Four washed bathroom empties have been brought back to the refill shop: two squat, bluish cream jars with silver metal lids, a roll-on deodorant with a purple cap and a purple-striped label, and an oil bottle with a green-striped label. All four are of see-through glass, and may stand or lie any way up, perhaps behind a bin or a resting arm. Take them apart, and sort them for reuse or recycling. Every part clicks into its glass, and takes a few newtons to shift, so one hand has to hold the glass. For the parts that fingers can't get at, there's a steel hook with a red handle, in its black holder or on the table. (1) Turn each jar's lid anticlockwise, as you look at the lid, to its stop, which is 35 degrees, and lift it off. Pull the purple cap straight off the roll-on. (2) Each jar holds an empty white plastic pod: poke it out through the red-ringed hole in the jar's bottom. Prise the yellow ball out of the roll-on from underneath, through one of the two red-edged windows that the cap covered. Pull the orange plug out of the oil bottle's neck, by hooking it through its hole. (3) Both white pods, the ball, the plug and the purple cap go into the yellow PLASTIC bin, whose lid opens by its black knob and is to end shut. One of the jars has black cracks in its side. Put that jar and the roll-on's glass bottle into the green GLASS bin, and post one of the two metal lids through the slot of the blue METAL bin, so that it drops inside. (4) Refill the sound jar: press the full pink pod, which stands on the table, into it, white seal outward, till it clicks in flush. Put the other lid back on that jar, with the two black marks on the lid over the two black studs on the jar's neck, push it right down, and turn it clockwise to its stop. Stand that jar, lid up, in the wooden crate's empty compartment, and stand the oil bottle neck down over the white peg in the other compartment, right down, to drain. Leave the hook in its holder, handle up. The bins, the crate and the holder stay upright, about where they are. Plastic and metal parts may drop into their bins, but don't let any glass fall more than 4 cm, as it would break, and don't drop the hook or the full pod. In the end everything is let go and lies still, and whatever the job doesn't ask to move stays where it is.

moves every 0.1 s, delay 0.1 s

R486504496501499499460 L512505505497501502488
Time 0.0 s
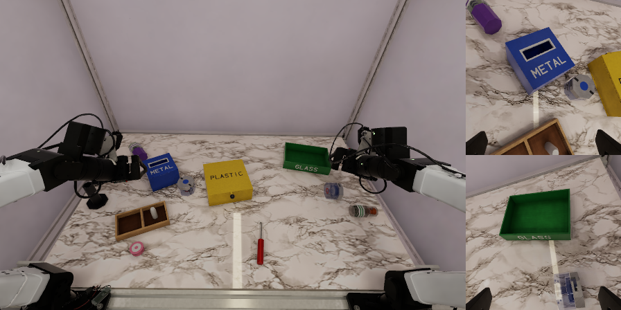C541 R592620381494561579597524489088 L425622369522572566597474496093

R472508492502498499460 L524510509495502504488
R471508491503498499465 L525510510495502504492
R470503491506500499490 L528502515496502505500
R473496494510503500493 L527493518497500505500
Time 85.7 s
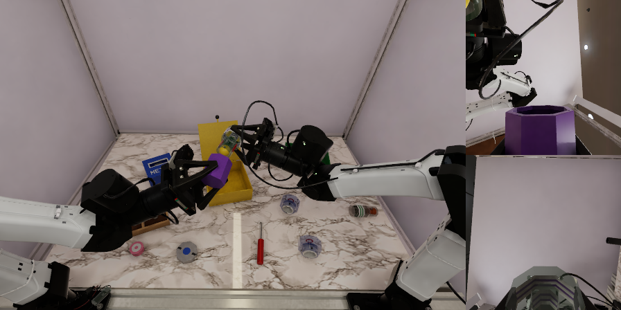C541 R499582364409480537484598514050 L496574323590460518461409488046

R499495495502497502490 L511530504492501509490
R498499496 L511530504492501510490
R498501497 L511529504493501509490
R498502498 L509525504494501508490
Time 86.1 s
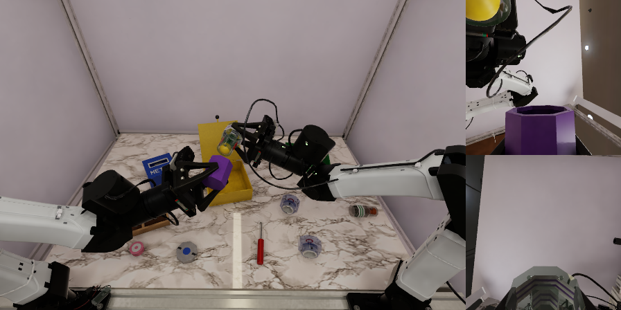C541 R499580363409477534482597516050 L498579324591464519465407492046

R499502499 L506517503496500506490
L503509501498500503490
R500502501
L499497500
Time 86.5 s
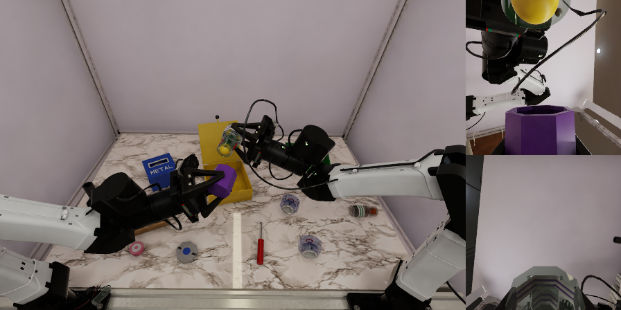C541 R499580363409477534482597516050 L499583324593469519469405495046

R499502501 L499497500
L499497501
L499497501
L499497500
L499497500
L499497500
L499497500
L499497500
L499497500
L499497500
L499498500
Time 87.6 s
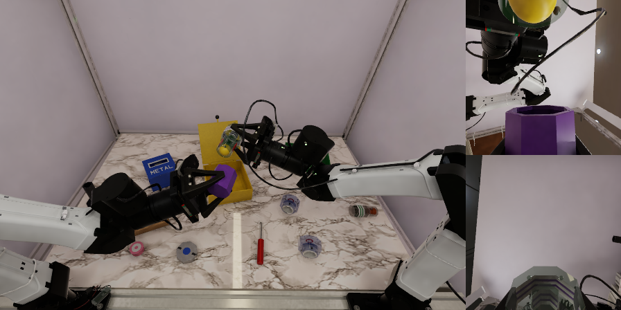C541 R499581363409478534482597515050 L499583324593469520469405495046

L499498500
L499498500
L499504500500498504490
L498510500499495509490
L498521511498492514490
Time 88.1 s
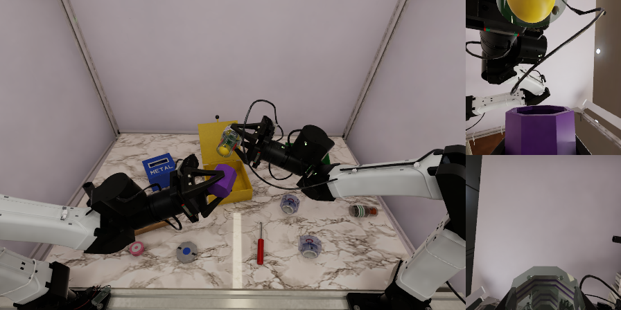C541 R499581363409478534482597515050 L498583324593471522471404495046

L498530522498490517490
L499534527497491517490
L502539534497491519490
L502539540496490519490
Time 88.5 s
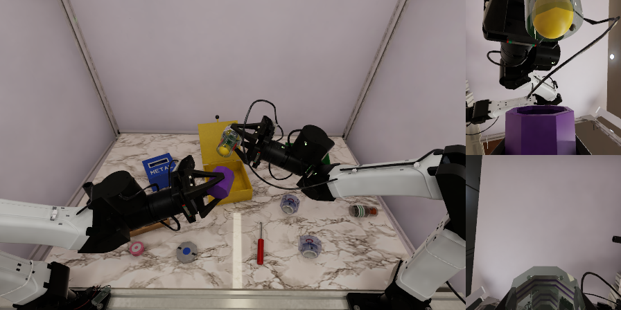C541 R499581363409478534482597515050 L498588328594481528482402495046

L503538541497491518490
L505535542497492518490
L505529543498493516490
L505525542498493515490
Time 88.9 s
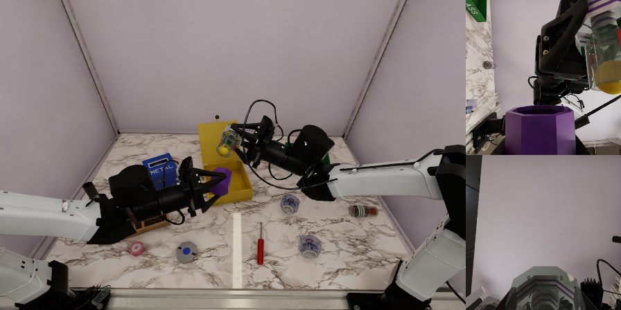C541 R499581363409478534482597515050 L498600341592498538499400498046

L505525542498494515490
L505527541497494516490
L505527540497494516490
L505527541497494516490
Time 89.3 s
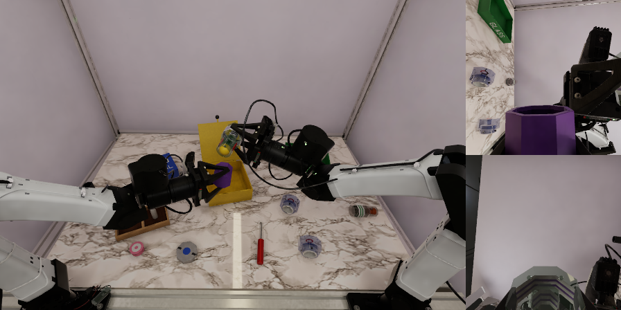C541 R499581363409478534482597515050 L499608355588513546514401501046

L505528542497494516490
L504528543497493516490
L503528544497493517490
L502529544497492517490
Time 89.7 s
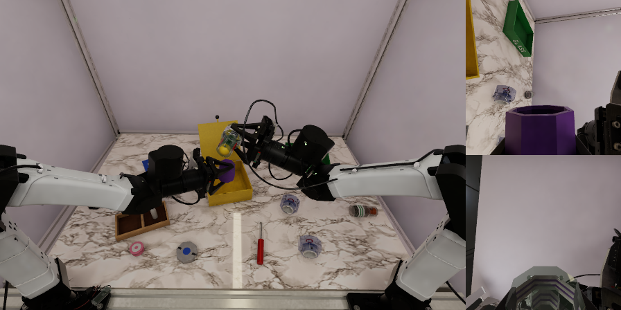C541 R499581363409478534482597515050 L501616366583526550527404505046

L501528544497492517490
L500530544497491517490
L500532544497491517490
L500531543497491517490
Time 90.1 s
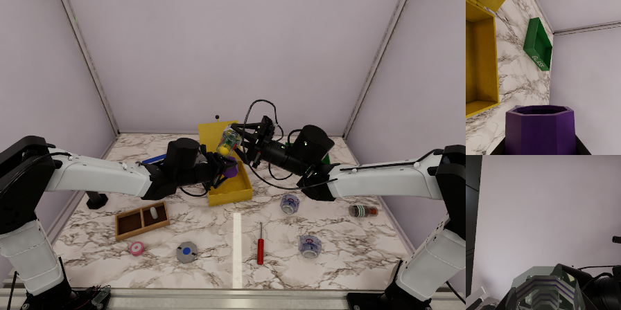C541 R499581363409478534482597515050 L503623376576537554538408508046

L499533543496491517490
L498534543496491518490
L497533541496491517490
L496537538496490518490
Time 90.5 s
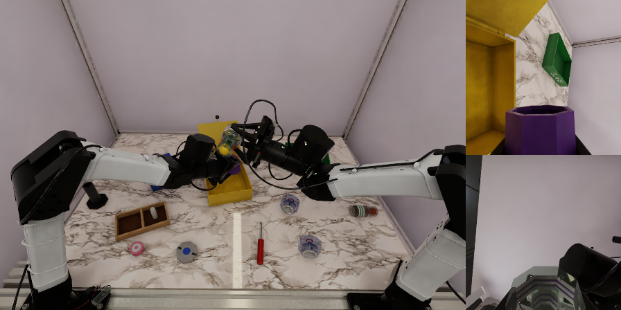C541 R499581363409478534482597515050 L506633389565549559551415514046

L495540536496490519490
L495539533496490518490
L494543527496490518490
L493546521496490519490
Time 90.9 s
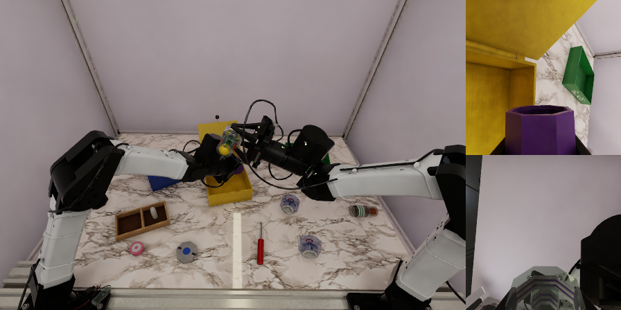C541 R499581363409478534482597515050 L508642397554557562560422520046

L491535514496492515490
L492521508497495511490
L492509503498497507522
L496499502500498504522
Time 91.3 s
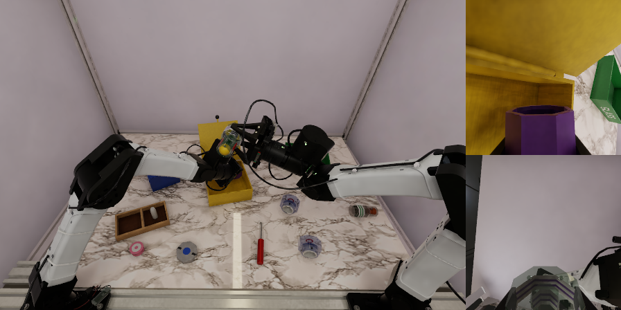C541 R499581363409478534482597515050 L506651400544565562567430526046

L498497502500499503521
L499498502
L499498502
L498501500
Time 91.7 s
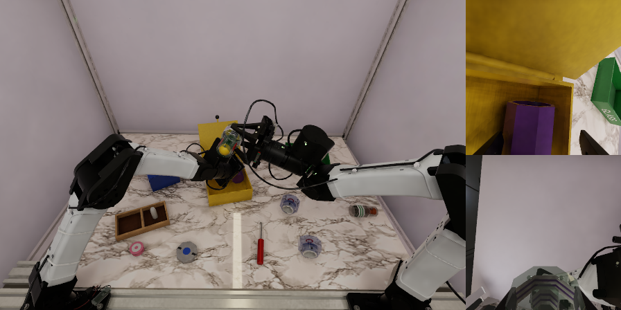C541 R499581363409478534482597515050 L506650401543564563567430526066

L498505499
L498495498
L499484498
L498469497502504497500
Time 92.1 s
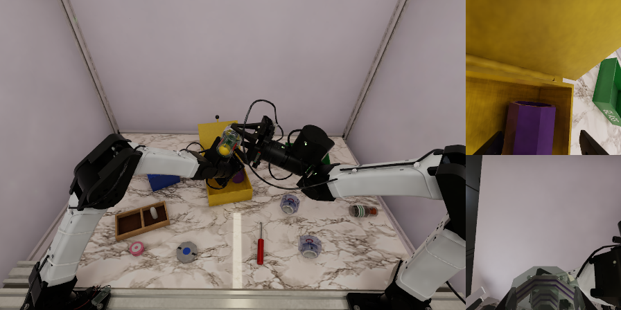C541 R499581363409478534482597515050 L505650401541567562569433527066

L497455496505507493500
L494446483508513489500
L491440470511517486500
L492447462513517486500
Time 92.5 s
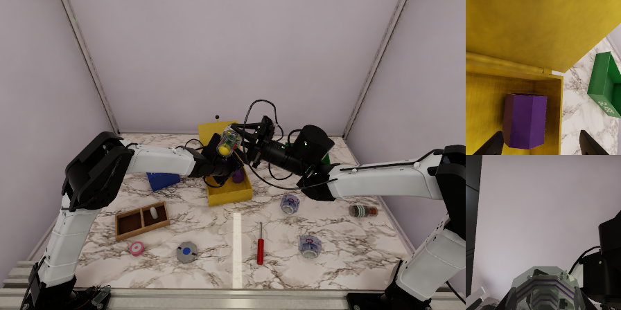C541 R499581363409478534482597515050 L502641394549563560569430518066

L498456460514516487500
L503465458514515489500
L506475468511511491500
L508478463511510492500
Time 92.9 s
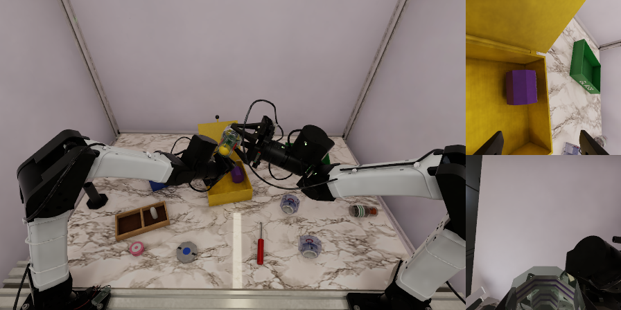C541 R499581363409478534482597515050 L499636385557556560567426506066

L509477460511509493500
L505479453512508494500
L504478466510506494500
L504478468511503495500
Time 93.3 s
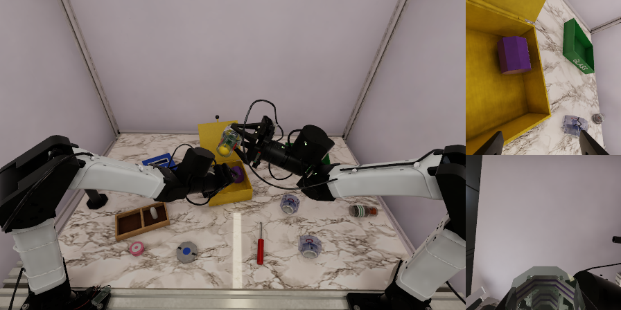C541 R499581363409478534482597515050 L502635371564551558566425494066

L502482468511501496500
L500488459512501498500
L500488468509501498500
L502486469510500498500
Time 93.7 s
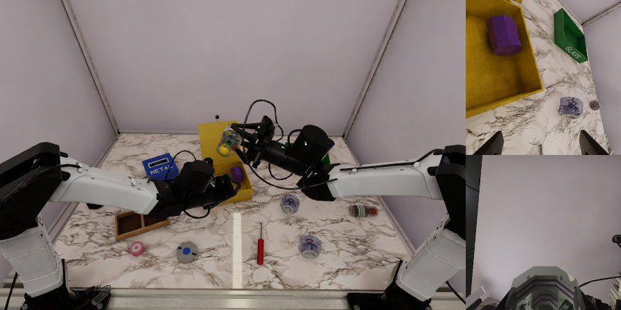C541 R499581363409478534482597515050 L503635360564549559567427487066

L501487470510498499500
L500491462511497501500
L500492469508498500500
L500493470508497501500
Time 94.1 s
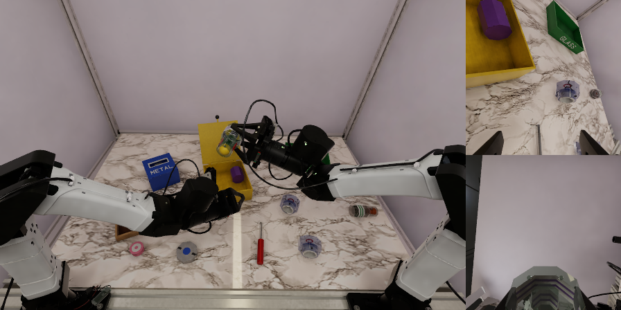C541 R499581363409478534482597515050 L506635348564546562570431480066

L499494471508495502500
L499497465509494504500
L498499470507496503500
L498503472506494505500
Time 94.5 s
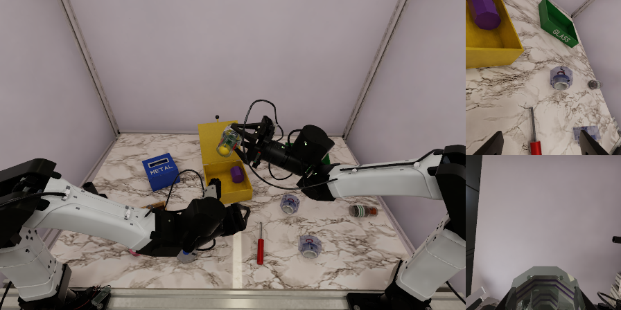C541 R499581363409478534482597515050 L509634337562543565572436474066

L498506474506492507500
L501510468507490510500
L508513461507491512500
L508516461507490514500
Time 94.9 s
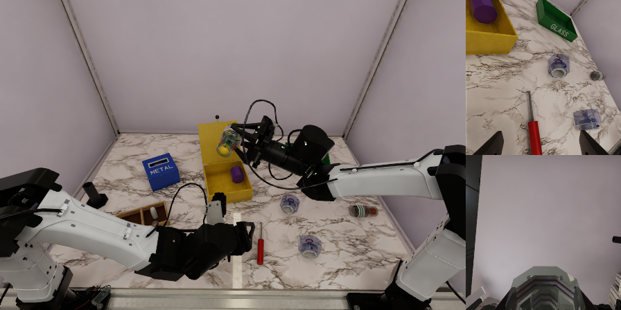C541 R499581363409478534482597515050 L512635327556543571578444472066

L502516472507489514500
L500518476507488517500
L500520476508487520500
L497517484506489516500
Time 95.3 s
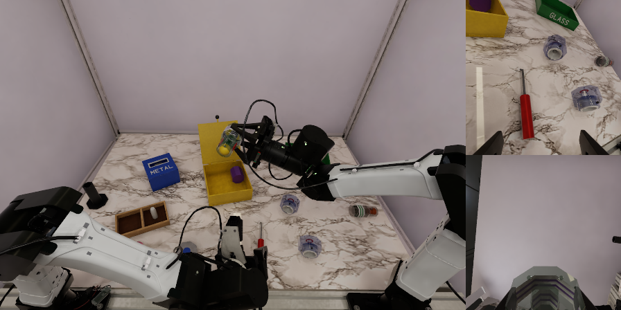C541 R499581363409478534482597515050 L519639314544546577587458475066

L495521487506490518500
L490522493507490520500
L493516497506491517500
L494517501506492518500
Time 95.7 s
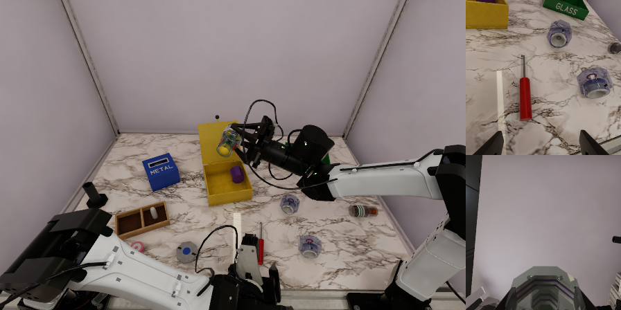C541 R499581363409478534482597515050 L522644310533549581594472479066

L489517505506492519500
L492515506506493518500
L491512506505494514500
L487510509505495513500
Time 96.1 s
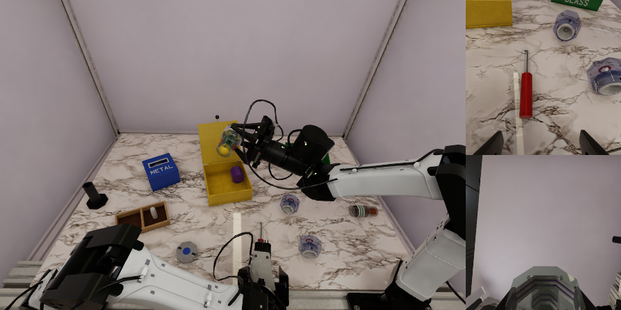C541 R499581363409478534482597515050 L524648310523551583597484482066

L487507510505496511500
L491505511504497509500
L493506511504497509500
L493507513504496509500
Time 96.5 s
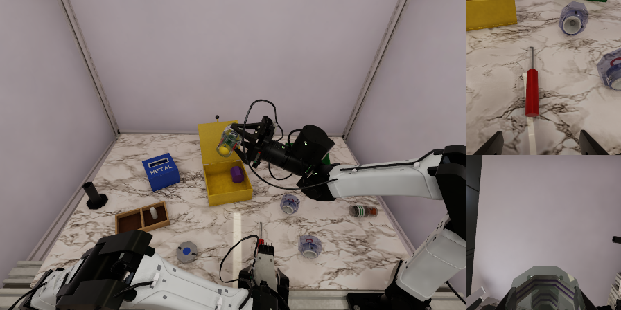C541 R499581363409478534482597515050 L523650310519552583598491483066

L494506514504496508500
L491506514504496507500
L489503513504497506500
L490501511503497504500
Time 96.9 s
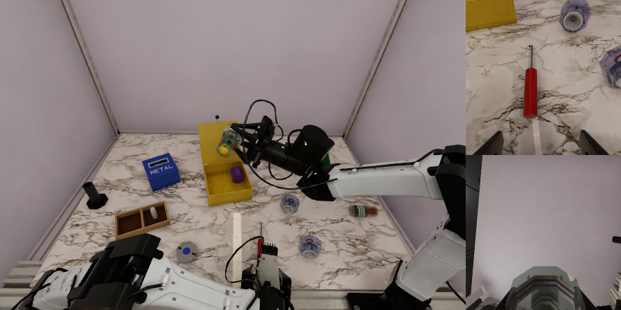C541 R499581363409478534482597515050 L524651311516552584599496484066

L492500510503497503500
L492500510503497503500
L493500509503498502500
L495500507502498501500
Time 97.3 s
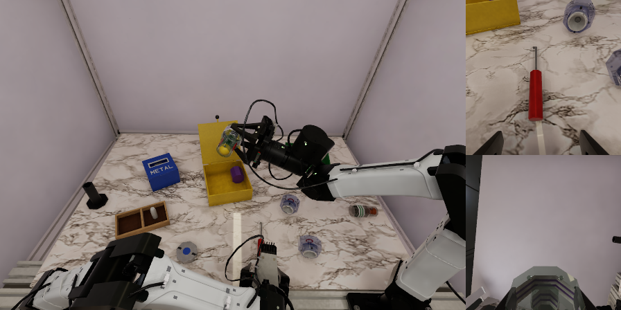C541 R499581363409478534482597515050 L522651313514551585599498485066

L497501503
L498502500
L499502499
L499503499
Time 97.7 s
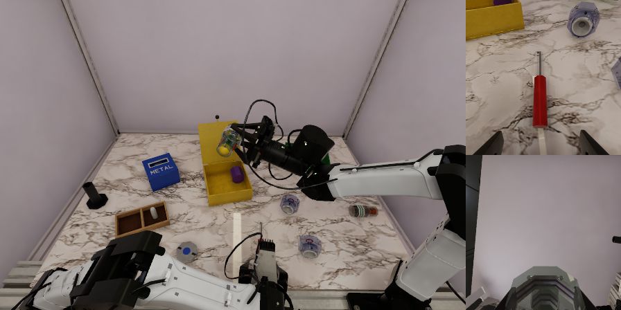C541 R499581363409478534482597515050 L522651314513550586599498486066

L499502499
hold
L500502499
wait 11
R502500506505500497490 L506503507500501499500
R503500513510500495490 L512506515500502497500
R502503517517499492490 L512513523500502497500
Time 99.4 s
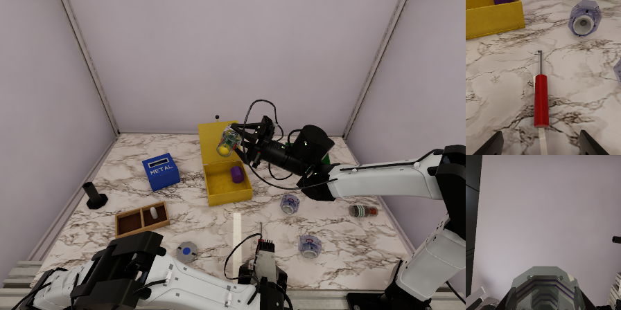C541 R499580363409478534482597517050 L522652314513550586599499485066

R502507521521499489490 L512517531
R500514516524498487490 L507519534500499499500
R498516510526497487490 L504520533500499500500
R497518505528497487490 L504514521
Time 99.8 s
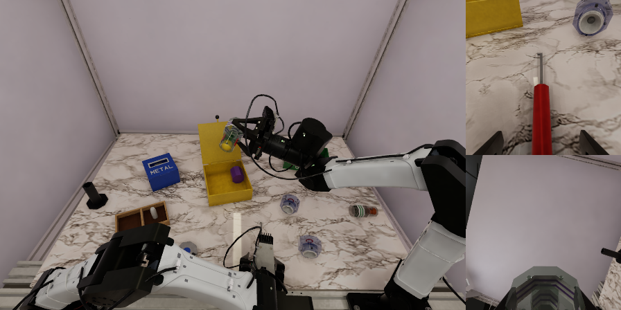C541 R500583370407480529492592538050 L522659325511549586599501487066

R497518504529497488490 L504508511
R497518503530497489490 L507501503
R497515502531497490490 L506499500
R498514501532496491490 L505500500
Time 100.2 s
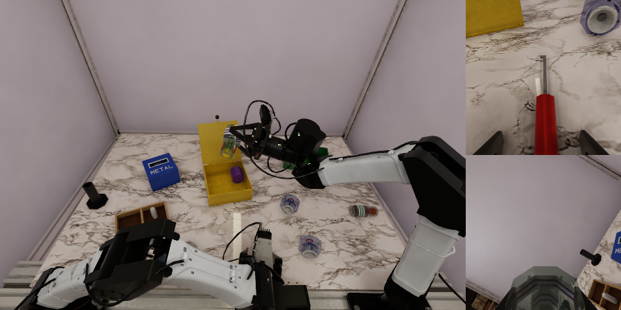C541 R498589372404484523499583555050 L522660327511549587599501487066

R498513499532496492490 L504500500
R498514499532496492490 L504500500499501499460
R498515499532496493490 L503500500499500499460
R497517498532496493490 L502500500499500499460
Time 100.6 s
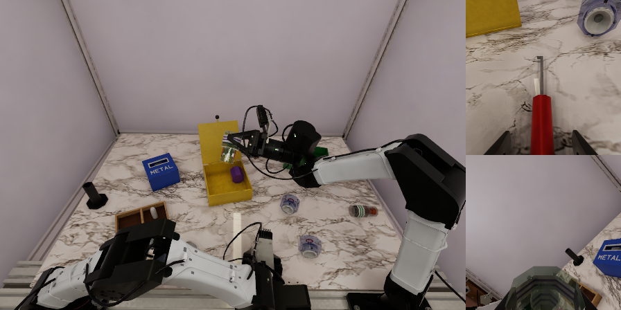C541 R497593372402486516503566575050 L523660327512549587599500486028

R498517498532496494490 L501500500499500499472
R498519498532496494490 L501500500499500499478
R498518498532496495490 L501500500499500499484
R498519499532496496490 L501500500499500499484
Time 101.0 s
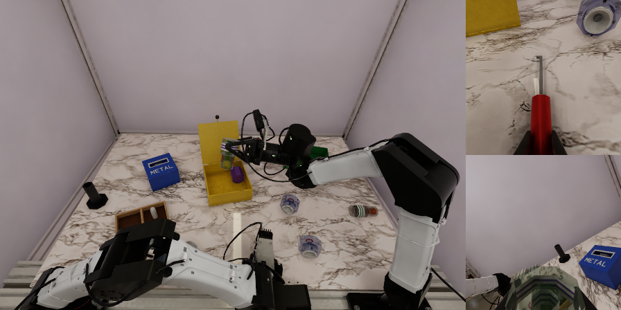C541 R496599372401488509503544590050 L523660327512549586599500486018

R498520498532495496490 L500500500499500500484
R498521498532495496490
R498521498532495497490
R498521498532495498490
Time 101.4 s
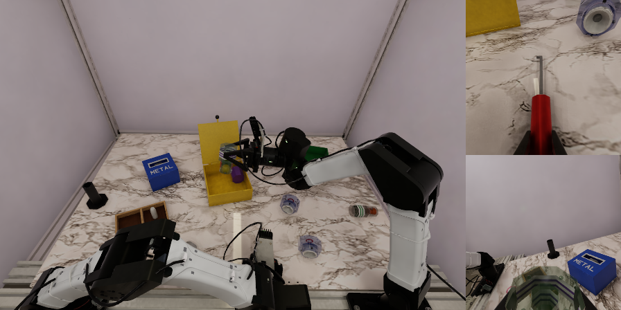C541 R495605371400490501499518598050 L523660327512549586599500486018

R498522498531495498490
R498524499531495498490
R498524499531495499490
R498525500531494499490 L498498500499500501490
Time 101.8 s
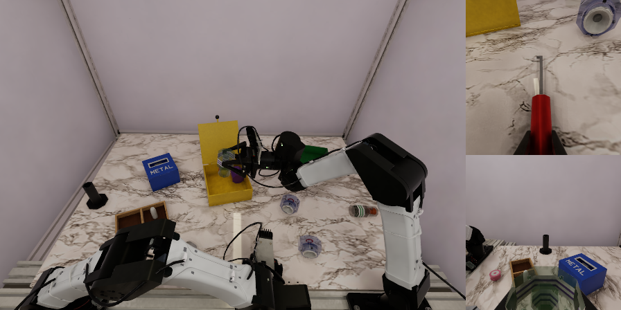C541 R493611371401492494495490599050 L523660327512549586599500486018

R499527500530494500490 L495496500499500503490
R499528500530494500490 L498483500499500501490
R499529500529494501490 L500470500499500500490
R499528501527494501490 L497462502496504498490
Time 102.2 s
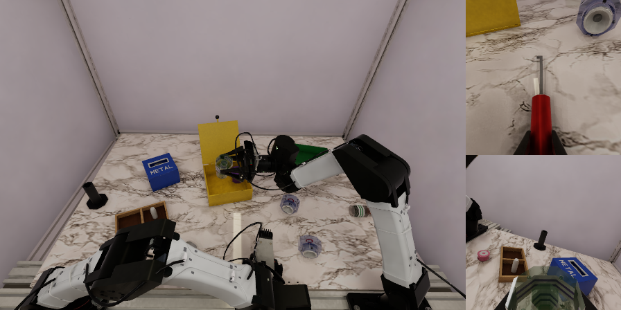C541 R492618371401493487490464593050 L523660327512549586599500486018

R500527502525494501490 L494455503494508496490
R502520501517496500490 L484449508492513494490
R503513501511497499490 L480444512491517490490
R504508500505499499490 L490453510494514489490
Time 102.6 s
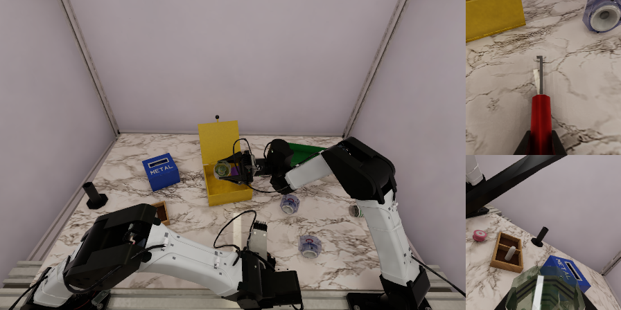C541 R491623372402495481487446583050 L515654328517559579597501478018

R503506500 L491458511494515487490
R503507501 L491464511494516487490
R503507501 L484474509494515490490
R503507501 L481468513494515489490
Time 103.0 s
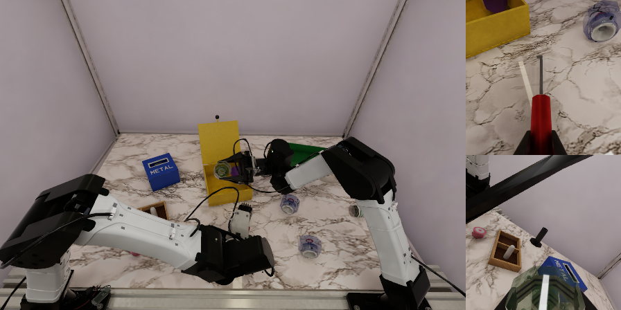C541 R491622371402494481487443581050 L506648333529566569594493466018

R502507501498499498490 L484463515494515485490
R501507500497499498490 L484467512494515486490
R500506499497499498490 L480469514493516486490
R500506499497500498490 L481470514493517485490
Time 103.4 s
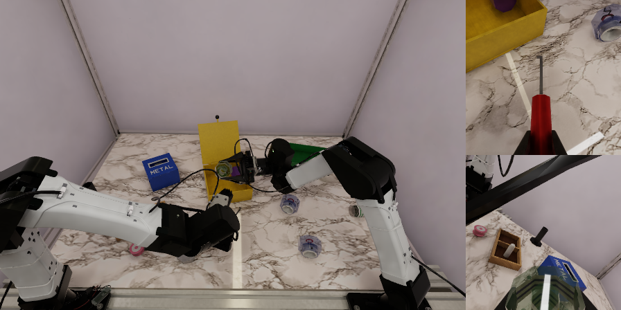C541 R492623372402495480487443581050 L497642338542570558589482458018

R500504500 L482474512494516486490
R500503500 L480474513494517486490
R500502500 L482474513494518485490
L483476512494518486490
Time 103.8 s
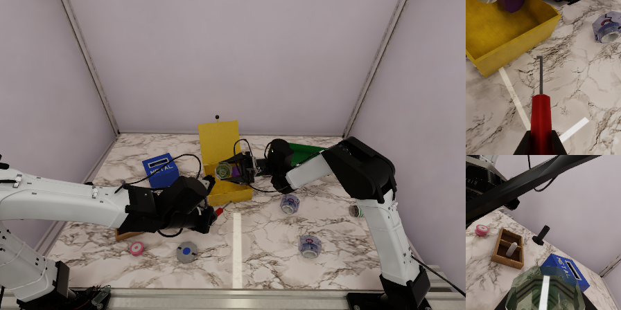C541 R492624372402496480486445582050 L485639346555572543581467452018

L481477513494518485490
L480477512494520485490
L482481508494519486490
L479482508494520486490
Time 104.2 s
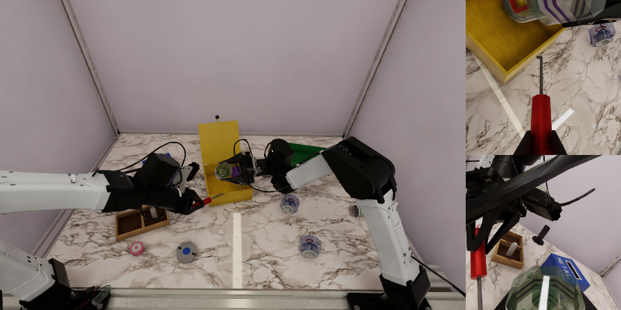C541 R492624372402496480486445582050 L476636353565569533574455449018

L479483507493522485490
L483483505495520486490
L483482509494521485490
L486480512494523483490
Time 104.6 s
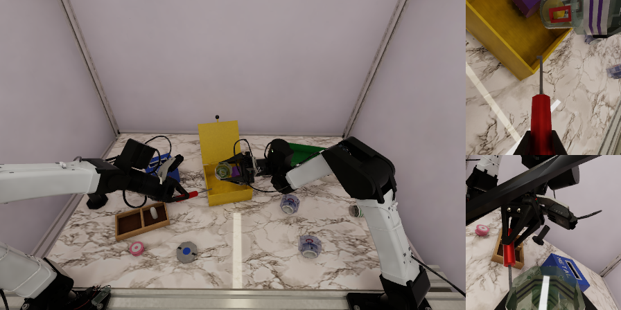C541 R492624372402496480486445582050 L466636357574565518563443447018

L491480511496520484490
L490481512496520484490
L493482506495520484490
L494481507495519484490
